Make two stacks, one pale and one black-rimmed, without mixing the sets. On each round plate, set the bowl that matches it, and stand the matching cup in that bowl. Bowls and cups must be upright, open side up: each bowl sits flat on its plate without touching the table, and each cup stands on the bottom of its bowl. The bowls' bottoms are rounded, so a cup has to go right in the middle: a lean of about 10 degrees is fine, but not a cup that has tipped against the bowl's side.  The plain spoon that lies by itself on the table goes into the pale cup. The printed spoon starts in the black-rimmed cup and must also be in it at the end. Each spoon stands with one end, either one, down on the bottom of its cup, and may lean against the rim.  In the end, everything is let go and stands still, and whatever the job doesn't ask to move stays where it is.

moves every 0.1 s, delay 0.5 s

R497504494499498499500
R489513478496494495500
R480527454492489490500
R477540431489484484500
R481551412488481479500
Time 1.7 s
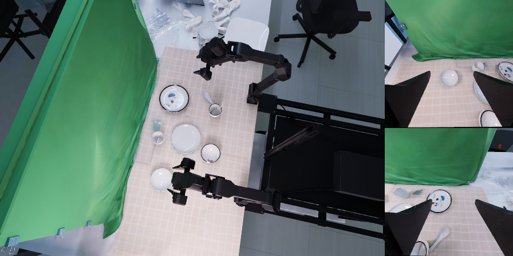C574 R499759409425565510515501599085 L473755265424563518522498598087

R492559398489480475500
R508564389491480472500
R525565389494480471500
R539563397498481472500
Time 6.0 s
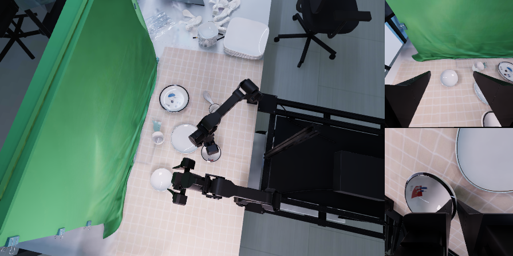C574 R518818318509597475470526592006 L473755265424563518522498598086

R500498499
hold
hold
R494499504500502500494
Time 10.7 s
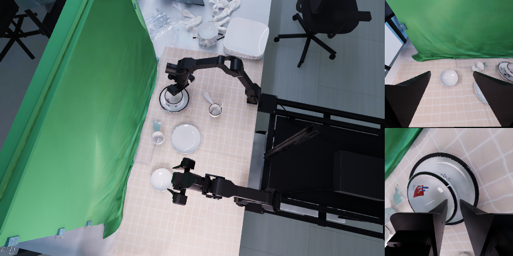C574 R474822401480596479564529571023 L473755265424563518522498598086

R503485502
R503487502
R502491501
R501494501
R501496500500500500540
R500497500500500500540
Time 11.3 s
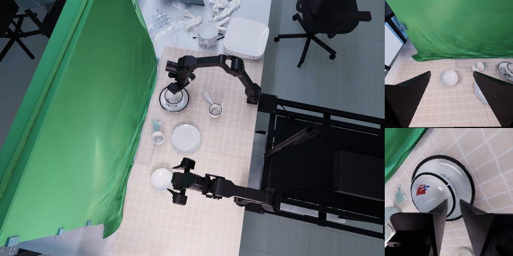C574 R475818402480596479564529571023 L473755265424563518522498598086

R500498500500500501540
R500499500500500501527
R500501500500500500514
hold
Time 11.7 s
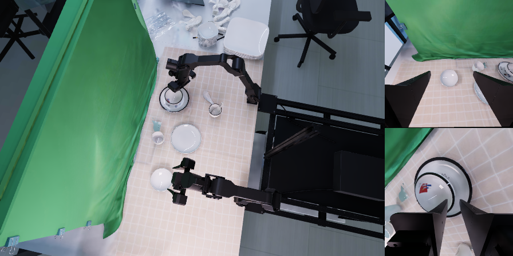C574 R476815403480596479564529571030 L473755266424563518522498598086

hold
hold
hold
hold
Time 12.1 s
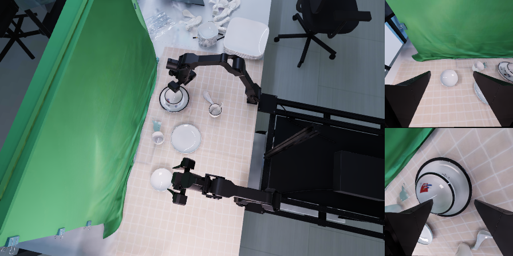C574 R476814403480596479564529571083 L473755266424563518522498598086

R502500497501497500500
R507499488503491498500
R515499477505484497500
R523497467507476496500
R531497463510469494500
R538496459511462493500
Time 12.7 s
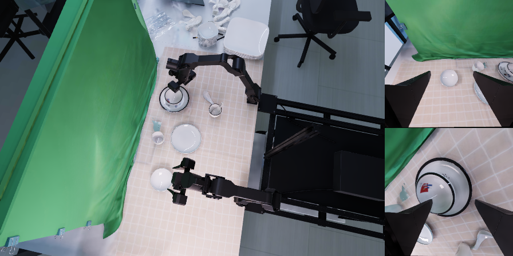C574 R476814403480596479564529571084 L473755266424563518522498598086

R544494460511458493500
R549493463511455492500
R551492468511454491500
R551491474511454490500
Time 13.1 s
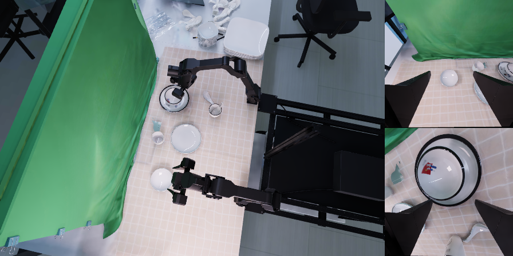C574 R483814393489598482545521587084 L473755266424563518522498598086

R549490480510455491500
R546490486509458491500
R540491491508463491500
R532492495507469492500
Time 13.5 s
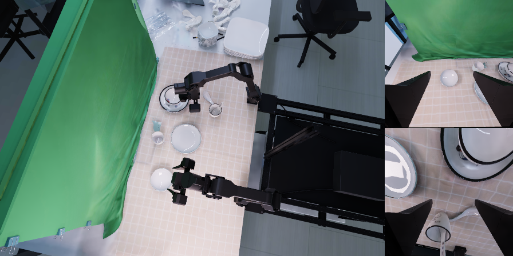C574 R501811377506600496488505599084 L473755266424563518522498598086

R523494497505477494500
R514496499503486496500
R505498500501495499500
hold
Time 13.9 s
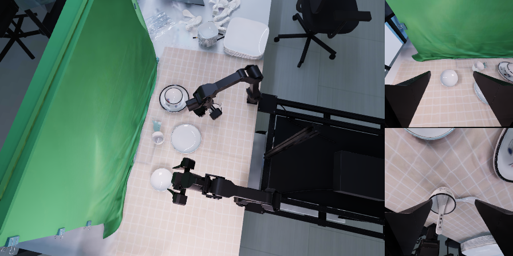C574 R519807369515598516434498575084 L473755266424563518522498598086

hold
hold
hold
R500495501500495500500
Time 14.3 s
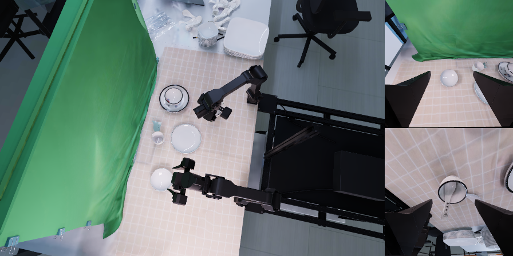C574 R527805368516595526415500553084 L473755266424563518522498598086

R501486500500485500500
R501484500501482500500
R500490500501489500500
R500497501
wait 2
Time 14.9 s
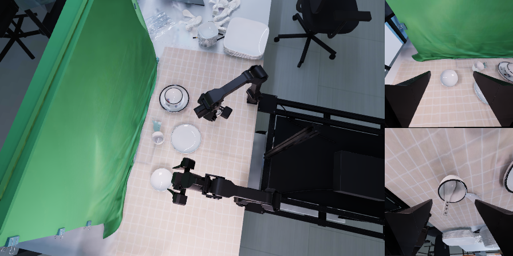C574 R527803368515595526413500550084 L473755266424563518522498598086

hold
R500506500
R500512500
R501515501
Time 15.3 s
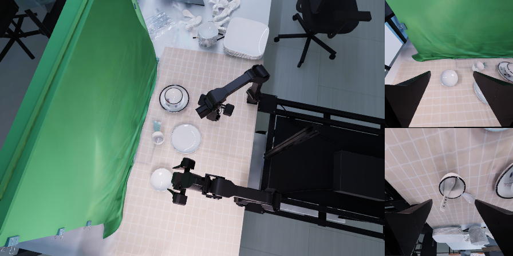C574 R528800368511595529407500537084 L473755266424563518522498598086

R500515501
R500516501
R500515500
R500510500
R500509501
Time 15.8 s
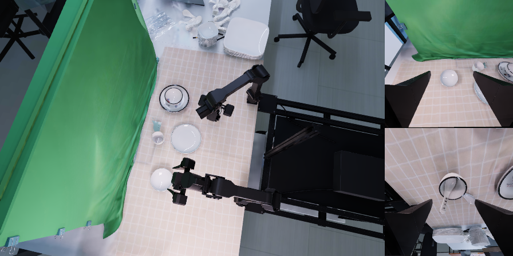C574 R528803369512595529407500537084 L473755266424563518522498598086

R500512501
R501515502
R500513502
R500509502
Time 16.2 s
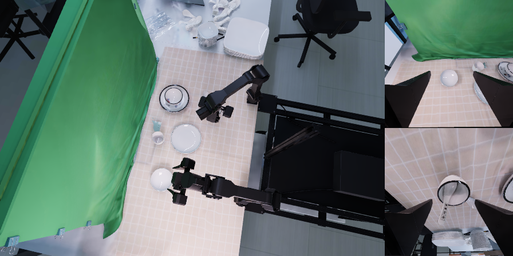C574 R528808369511595529407500537084 L473755266424563518522498598086

R500505501
R501505501
R501507501
R500505501
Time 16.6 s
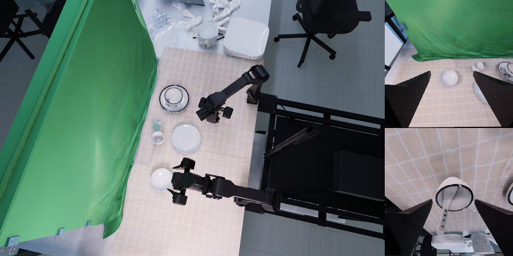C574 R528813369511595529407499538084 L473755266424563518522498598086

R500504501
R500502501
hold
R500500500500500499460
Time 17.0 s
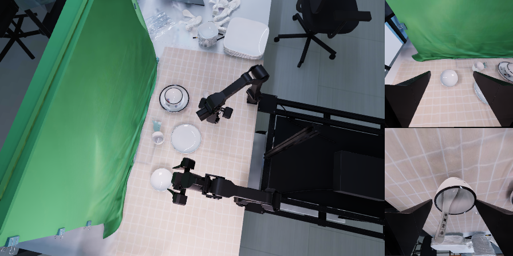C574 R529816370512595529407500538084 L473755266424563518522498598086

R499500500500500500460
R500500500500500500460
R500500500500500500460
R500500500500500500460
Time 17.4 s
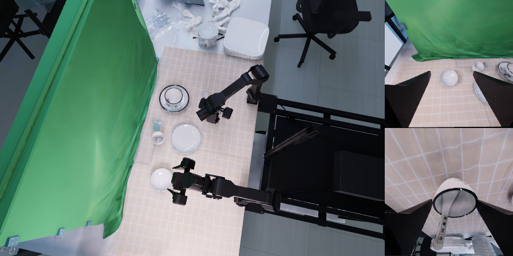C574 R529817370511595529407499538084 L473755266424563518522498598086

R500500500500500500460
R500498500
R500495500
R499490500
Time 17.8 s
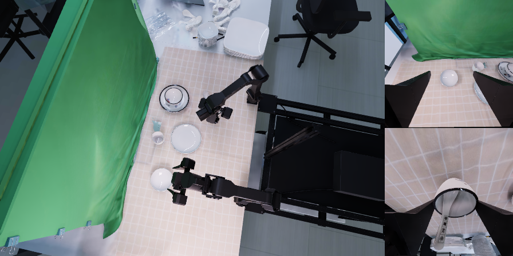C574 R529817370511595529407500538072 L473755266424563518522498598086

R500486500
R500484500
R500484500
R500485500
R500486500
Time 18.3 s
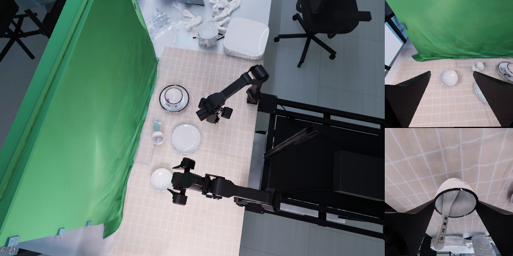C574 R529816370512595529407500538072 L473755266424563518522498598086

R500491500
R500496500
R499500500
R499500499
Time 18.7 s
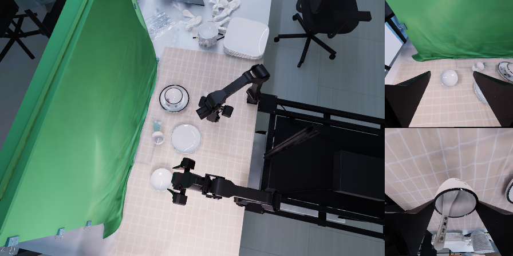C574 R529810370512595529407500538072 L473755266424563518522498598086

hold
R499499500
R496499500499498500490
R493499499498496499490
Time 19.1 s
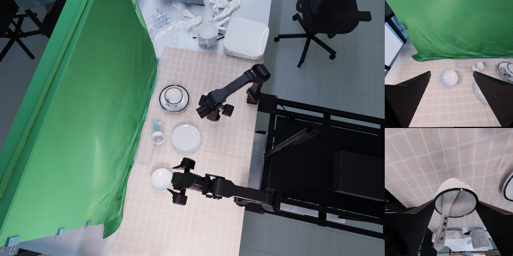C574 R529807371512595529407500538072 L473755266424563518522498598086

R490498499498493499490
R486497498497491500490
R483497499496489500490
R480496499496487500490
R477496500496486499490
R475495501496484500490
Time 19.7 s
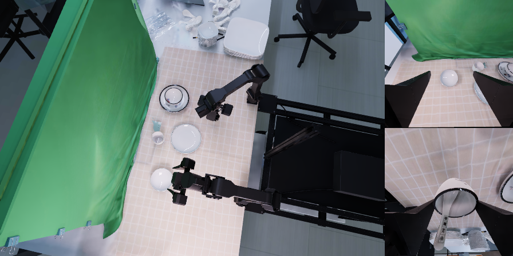C574 R527807370511595528406501534072 L473755266424563518522498598086

R473495502496483500490
R472494503496482501490
R470494504496480501490
R469494505497479501490
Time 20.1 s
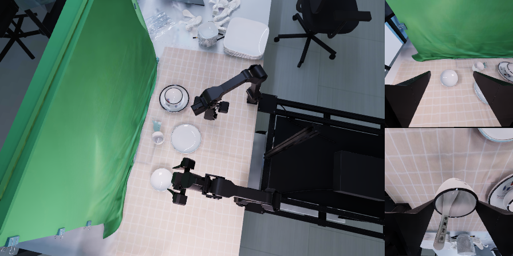C574 R520805370508597525402503519072 L473755266424563518522498598086

R469494507498479502490
R468494509498479502490
R468493510499478503490
R468492511499478503490
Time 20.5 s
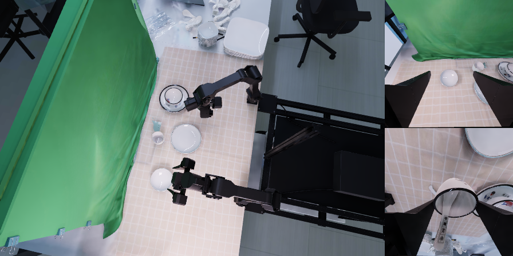C574 R509803371502598521400503495072 L473755266424563518522498598086

R469493512500478503490
R470493514501478503490
R471493515502478503490
R472493515502480503490
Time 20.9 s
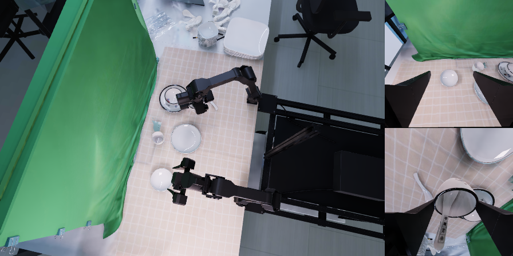C574 R497801374495598517406501466072 L473755266424563518522498598086

R474493515503481504490
R476494516503482504490
R478494516503483504490
R481495515503484503490
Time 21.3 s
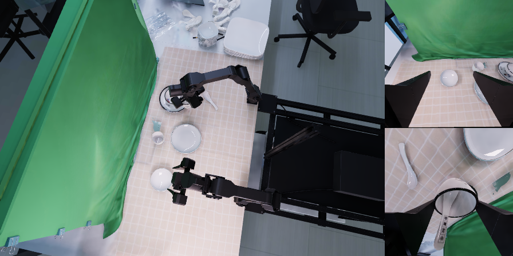C574 R485799379487598514421498439072 L473755266424563518522498598086

R483495514504486502490
R485496511504488502490
R487496510503490502490
R491497509502492502490
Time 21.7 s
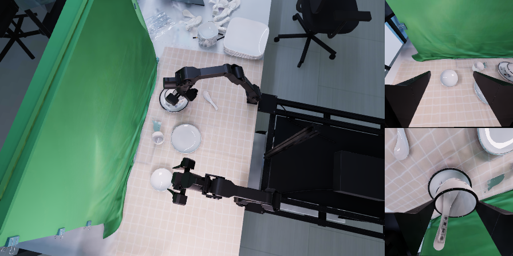C574 R475796385479597513439497420072 L473755266424563518522498598086

R493497507502494502490
R496500503501496501490
R498499500
hold
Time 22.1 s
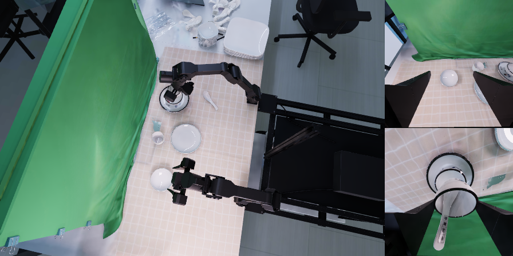C574 R468795391473596513455499411072 L473755266424563518522498598086

hold
hold
hold
R500506500
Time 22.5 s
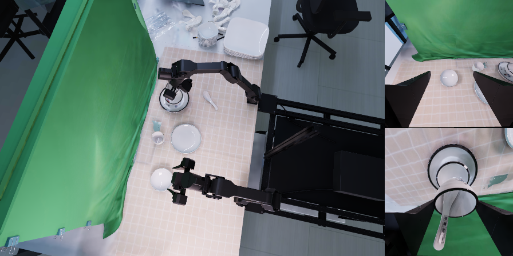C574 R466794393471595513462501408072 L473755266424563518522498598086

R500512500
R499515500
R499514499
R499514499501500499490
R500510500
R500511499
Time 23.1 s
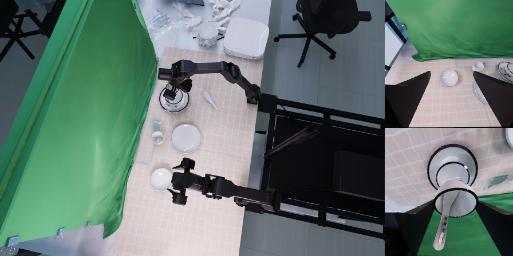C574 R466796393471595513462500408072 L473755266424563518522498598086

R499513500
R499514500
R500515500
R500515500
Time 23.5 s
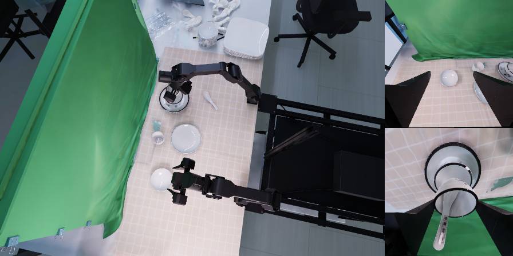C574 R466801393471595513462501407072 L473755266424563518522498598086

R500511500
R499508500
R499507500
R500506500
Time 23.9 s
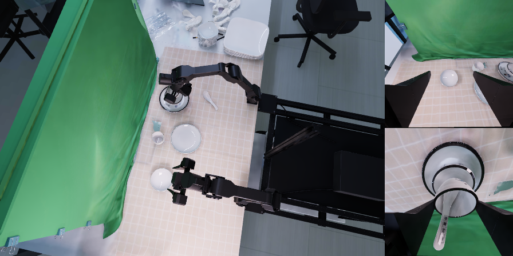C574 R466807393472595513462501407072 L473755266424563518522498598086

R500505500
R500504500
R500502500
hold
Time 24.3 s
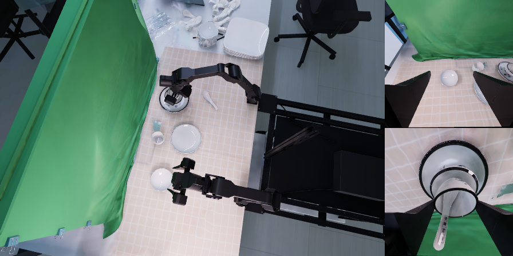C574 R466811393472595513462501407072 L473755266424563518522498598086

hold
R500501499500500500515
R500501499500500500515
R500500500500500500514
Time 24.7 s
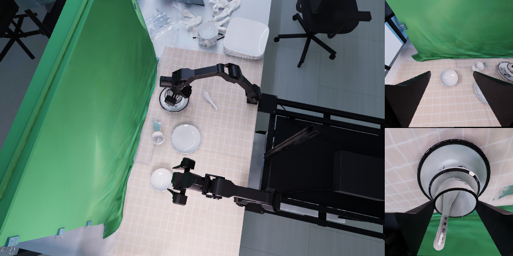C574 R466813393471595513462501407072 L473755266424563518522498598086

hold
hold
hold
hold
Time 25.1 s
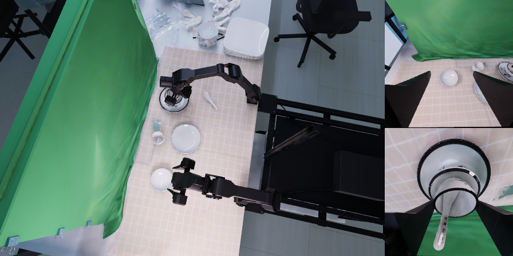C574 R466813393471595513462501407079 L473755266424563518522498598086

hold
R502495500
R504489499
R504485498
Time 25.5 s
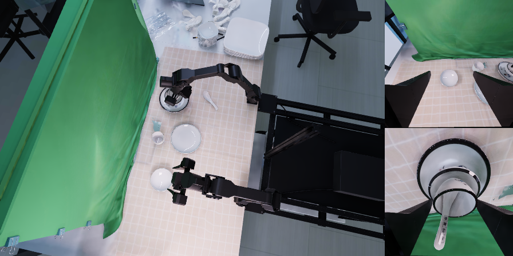C574 R466813393471595513462501407085 L473755266424563518522498598086

R504487498
R503487498
R502486500
R502488499
R502490499
R501491500
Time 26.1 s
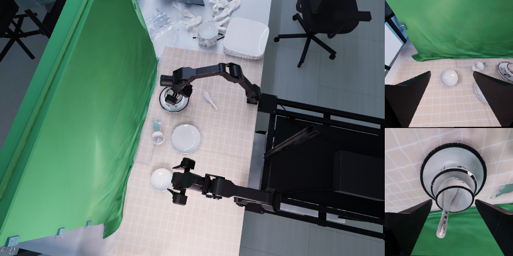C574 R467809392471595513462501407085 L473755266424563518522498598086

R500494500
hold
hold
hold
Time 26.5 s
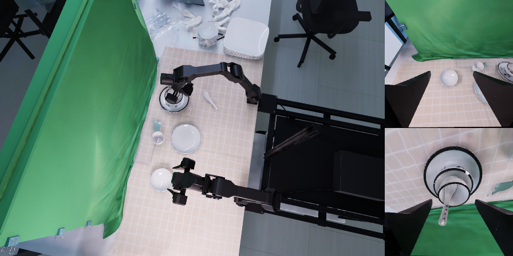C574 R468804392471595513462501407085 L473755266424563518522498598086

R501498501499502501500
R503489504497506504500
R507476510495512508500
R511465515493518512500
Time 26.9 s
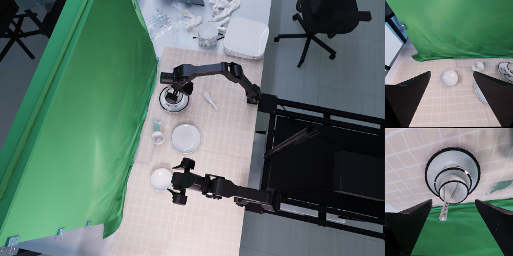C574 R468802392471595513462501407085 L473755266424563518522498598086

R516458518490522515500
R522454519488524517500
R527452520486526519500
R532452520485527520500
R535455518484526520500
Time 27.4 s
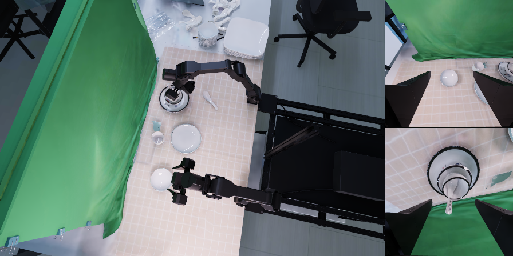C574 R470796395466593513452494412085 L473755266424563518522498598086

R536459515484524520500
R535465513485521519500
R532471511486519517500
R528478508488515515500
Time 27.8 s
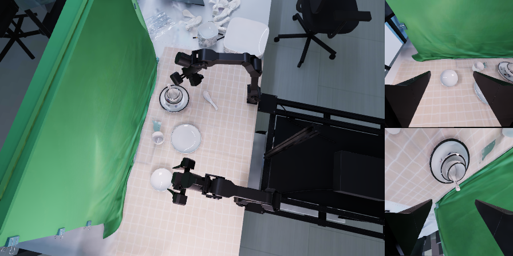C574 R477780402451586512432471432085 L473755266424563518522498598086

R521484505490511511500
R513492502494506507500
R505497500497502503500
hold
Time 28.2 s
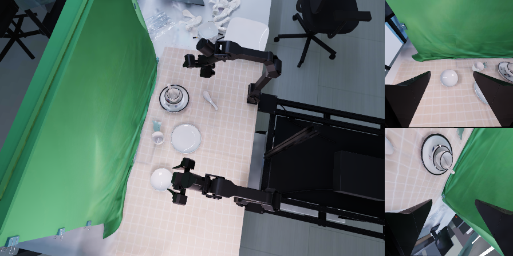C574 R492761409432571516428437471085 L473755266424563518522498598086

hold
hold
hold
L495508500502498497500
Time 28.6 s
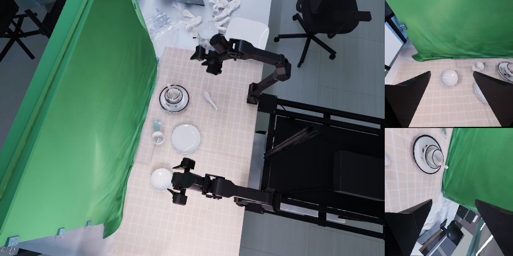C574 R500755411425563518434425488085 L473755266424563518522498598086

L484531498506494490500
L472561495512488481500
L468588490517482474500
L473603485520477470500
L484606482521475469500
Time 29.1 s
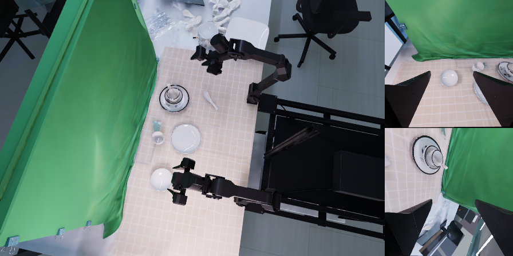C574 R500755411424563517435425489085 L473755265425563518521498598086

L495598482519475472500
L503579485515479477500
L506549491509486485500
L503519496503494494500
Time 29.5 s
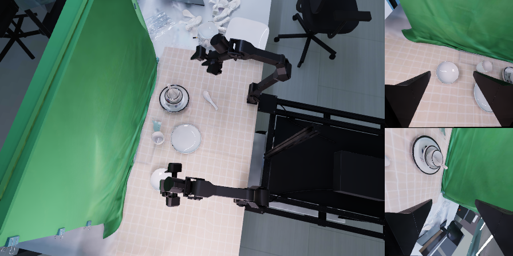C574 R500755411424563517435425489085 L463782262441579518499477597086

L500503500
hold
hold
hold
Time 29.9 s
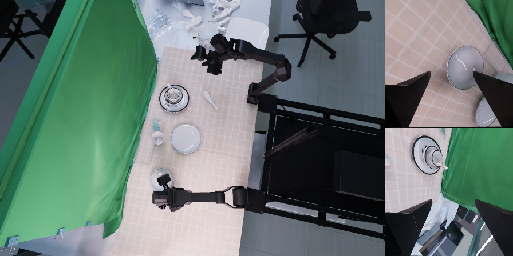C574 R500755411424563517435425489085 L462817255466591523458463583086

L501501501500500500460
L500502502500500500460
L500504503500501500463
L498505502500500500485
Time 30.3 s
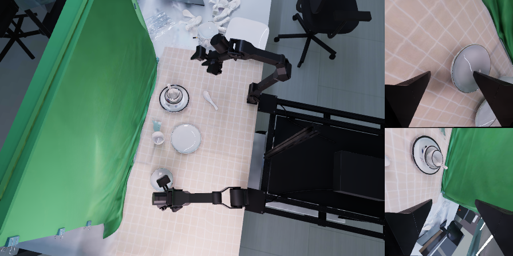C574 R500755411424563517435425489085 L462820255467592523454463581086

L497509502500500500506
L495511503
L497508502
L498506502
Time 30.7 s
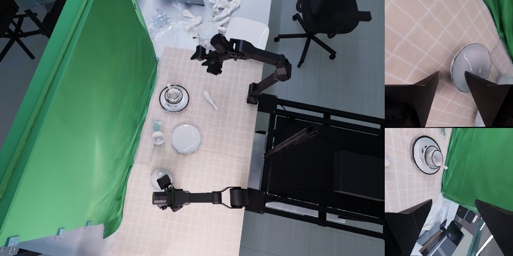C574 R500755411424563517435425489085 L462821256468592523455463581040

L498506501
L498505502
L499503501
L500502500500500500464
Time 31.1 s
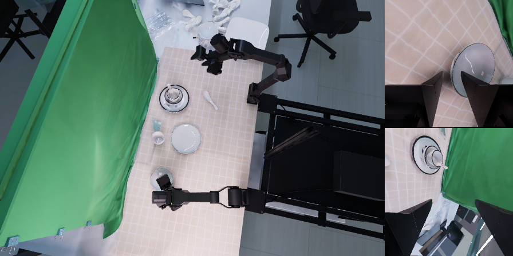C574 R500755411424563517435425489085 L461824257467592524455463581035

L500501500500500501464
L500500500500500501479
hold
hold
